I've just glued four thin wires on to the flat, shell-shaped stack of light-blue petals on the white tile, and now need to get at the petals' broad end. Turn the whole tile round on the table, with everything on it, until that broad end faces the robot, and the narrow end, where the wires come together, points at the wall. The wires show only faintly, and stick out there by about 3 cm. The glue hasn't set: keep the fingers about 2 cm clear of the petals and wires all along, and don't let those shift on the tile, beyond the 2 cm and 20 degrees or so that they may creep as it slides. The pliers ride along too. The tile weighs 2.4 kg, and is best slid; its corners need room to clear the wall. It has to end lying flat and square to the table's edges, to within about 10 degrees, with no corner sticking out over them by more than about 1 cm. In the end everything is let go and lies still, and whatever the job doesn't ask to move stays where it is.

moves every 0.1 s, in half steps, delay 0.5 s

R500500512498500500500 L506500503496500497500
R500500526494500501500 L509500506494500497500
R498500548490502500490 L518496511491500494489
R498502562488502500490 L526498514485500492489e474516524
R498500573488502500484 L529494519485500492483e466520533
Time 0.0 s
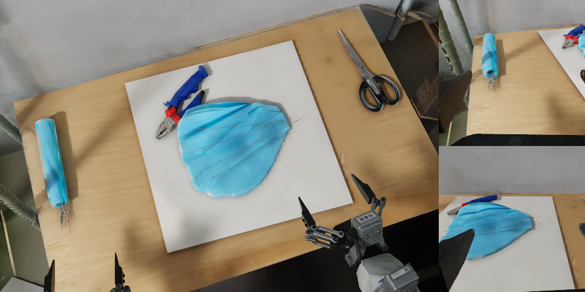C569 R544753329462524589592499540102e613731181 L443757301489527596599501511102e460732138

R500506575488502500489e499536593 L531498521485502494489
R500504561492500501493e507522580 L526498516489502492493
R499510559490500498488 L524498516491502492489e478520535
R497516566486502500490 L526506516487500492490e471522544
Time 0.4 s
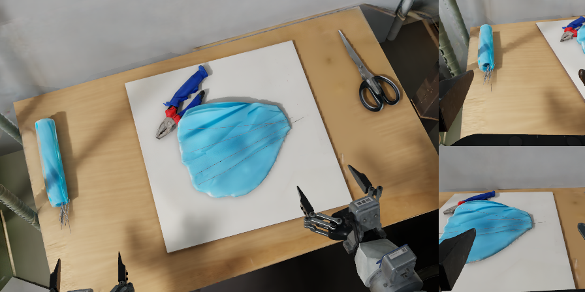C569 R543754337462531587592502539094e612736190 L445759302489536593599498512093e459734141

R498508561488502500493e505510584 L524504516489502494493
R499514559488502500489e515500583 L525504518489502494488
R499522567486500498490 L525512518485500492490
R498518561488500498493 L524510516486502496493e383488562
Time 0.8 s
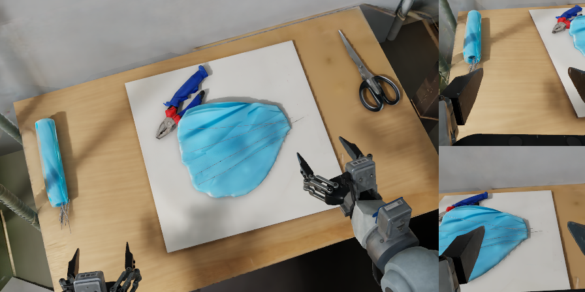C569 R543756349462539584592506538080e611742206 L451760305492546589599494512080e455739148

R500518561490502500488e529478586 L522512516486502496489e407488564
R500526565488502498490 L528516517487502494490
R503524559488502496493 L521514518488502496493
R499526559486500500490e521466584 L522518516487502494489e451492563
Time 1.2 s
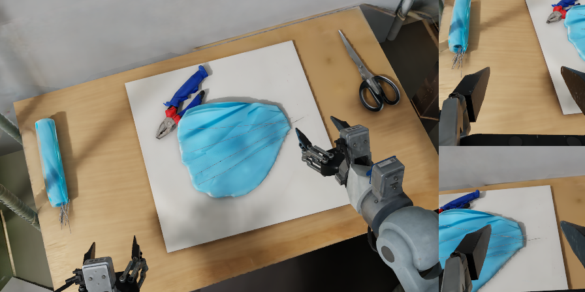C569 R542759362463547580592510537066e612744223 L456762308495555583598488513065e444741158

R502530565486500498491e518462588 L521520518485502494491e453492567
R508526564490502496494 L519518517486502496494
R504530561488502498500 L519520517488500496500
R500536563486502500500e496464578 L524526516487500494500e485500556
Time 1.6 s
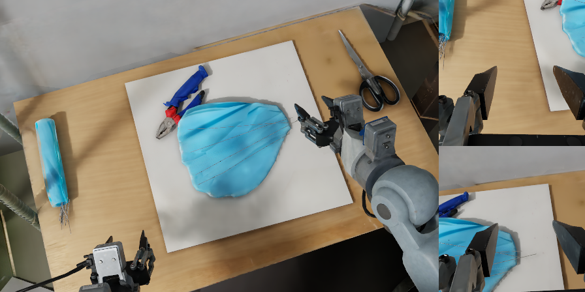C569 R541762374464553576593514535056e614741240 L461766310499564577598485514055e428740171

R506532562488504498500 L522526516487502494500e479494555
R508534562488504498500 L516524517486500496500
R499538559486502500500e483464570 L520528515485500494500
R501534555488502500500e485460567 L522524516487500492500e484492550
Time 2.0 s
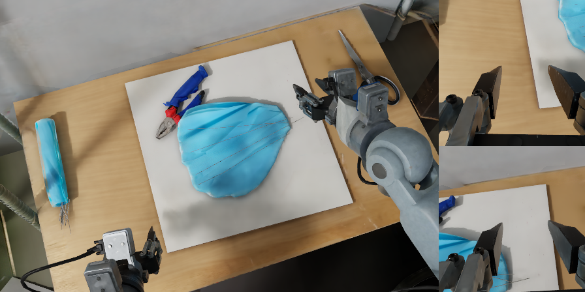C569 R540768387463561570593518533047e615734257 L466771313503572569597481516047e422740184

R510522540492502499500 L508516511492500497500e472480538
R509520530492502499500 L505514509494500499500
R498520526494500499500 L509516508494500499500
R498518526494500499500e498466536 L511514508494500497500e475480530
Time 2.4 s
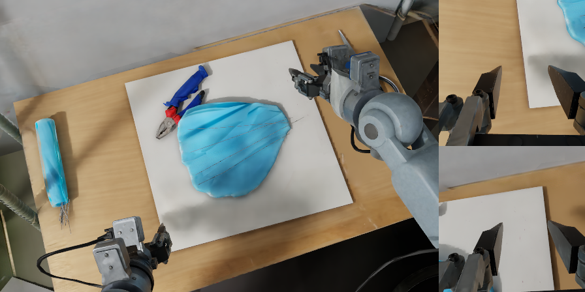C569 R539775399464567565593521530047e612729269 L471776316507579561596478517047e421740193

R503516521e506460535 L510510504494502497500e462470532
R513510520 L499508506
R506510513496502497500 L503506505498500500500
R502510512 L504506503e474476524
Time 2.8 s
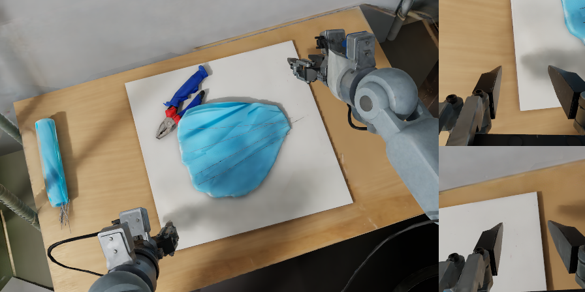C569 R539778405464570562593522529047e609723278 L473780317509582557595477519047e417737199

R498506514e502470523 L506506503496500497500e465466529
R502510512498500500500e506464525 L499508504
R510508514 L501506504
R507504507 L504504503e485484516
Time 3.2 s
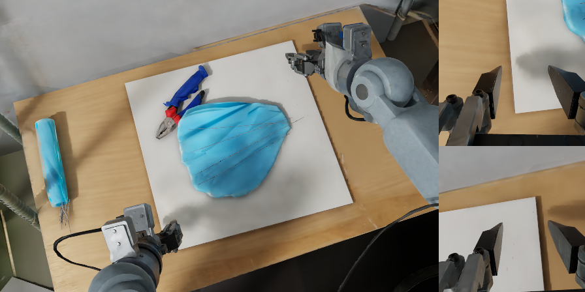C569 R540780409465572560594522528047e609718283 L474781318510583555595476519047e414734204

L504500503e485484516
hold
hold
hold
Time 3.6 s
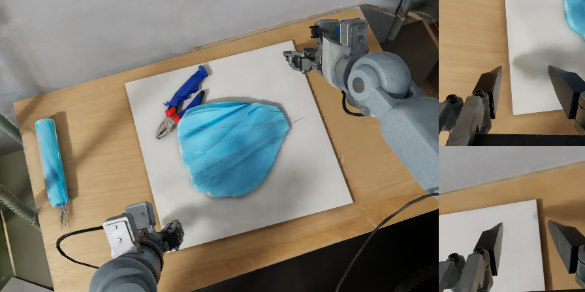C569 R540782411465572560593522528047e608715286 L474782318510584554595476519047e411731207

R495504503 L498504500
R491510505498500502500 L498508500
R491512505 L496512497498500500500e480478511
R497512504e502480514 L496514497e477474515
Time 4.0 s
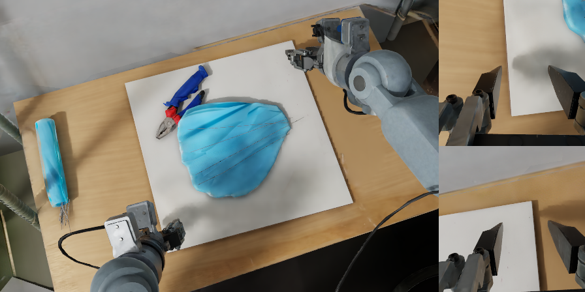C569 R540782411465572560594522528047e608715286 L475782319510584554595476519047e409729208

R500514502e506478513 L494512501
R510508504 L498510500
R510510502 L498510500
R506512501 L498514500e486484510
R506516501e503486509 L500518498e486482512
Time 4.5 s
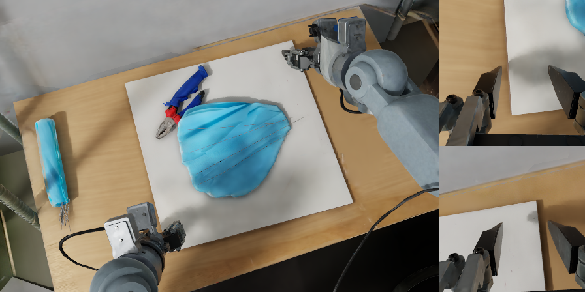C569 R537784411464572559593524528047e607714288 L474785319511584553595475519047e407727209

R502518498e502484511 L496514499
R508514501 L498514500
R510518502 L496516499
R509524497 L496520497
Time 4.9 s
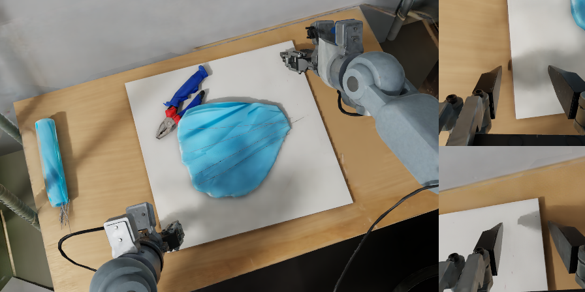C569 R538786412464572559593523528047e607712289 L474787318511584553595475519047e406726210

R500500500500500500500 L500500500500500500500
R500500500 L500500500
hold
hold
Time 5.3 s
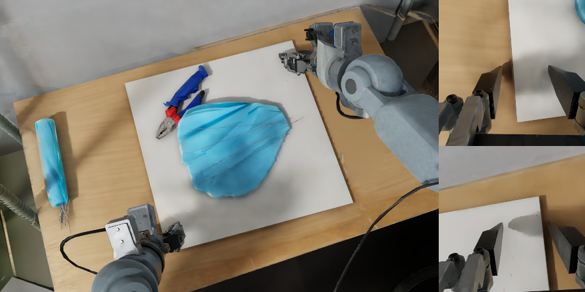C569 R538787413464571560593524528047e607710290 L474788320511583554595475519046e405724211

R500506498 L500506500
R500508498 L500508500
R500508498 L500508498
R502508498 L501508496
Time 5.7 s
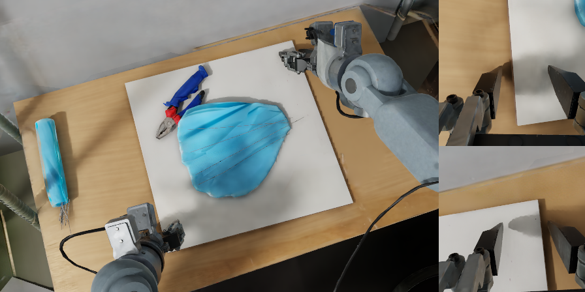C569 R538787413464571560593524528047e606710290 L474788320511583554595475519046e405724211

R503508496 L501508496
R503508496 L501508496
R503508496 L501508496
R503508496 L501508496
R503508496 L501508496
